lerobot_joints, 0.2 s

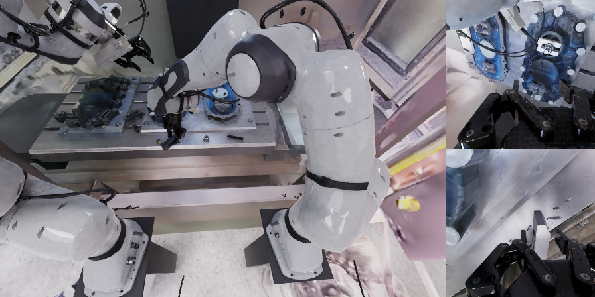R joints 36 39 7 -103 17 139 -110, 443 162 2, -20 18 -96, -68 -73 1, 50. L joints -20 -3 20 -126 -38 140 15, 607 239 287, 36 -40 -84, -7 89 -45, 65. Camera -112 -10 683, 58 -8 -81, -8 -100 5
{"right_j1.pos": 36.2, "right_j2.pos": 38.6, "right_j3.pos": 7.2, "right_j4.pos": -103.4, "right_j5.pos": 16.8, "right_j6.pos": 139.5, "right_j7.pos": -110.4, "right_grip.pos": 57, "left_j1.pos": -19.8, "left_j2.pos": -2.7, "left_j3.pos": 19.8, "left_j4.pos": -126.2, "left_j5.pos": -37.9, "left_j6.pos": 140.5, "left_j7.pos": 14.6, "left_grip.pos": 74}

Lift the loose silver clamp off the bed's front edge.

{"right_j1.pos": 36.3, "right_j2.pos": 39.6, "right_j3.pos": 7.3, "right_j4.pos": -102.9, "right_j5.pos": 16.7, "right_j6.pos": 140.0, "right_j7.pos": -110.5, "right_grip.pos": 53, "left_j1.pos": -19.8, "left_j2.pos": -2.7, "left_j3.pos": 19.8, "left_j4.pos": -126.2, "left_j5.pos": -37.9, "left_j6.pos": 140.5, "left_j7.pos": 14.6, "left_grip.pos": 75}
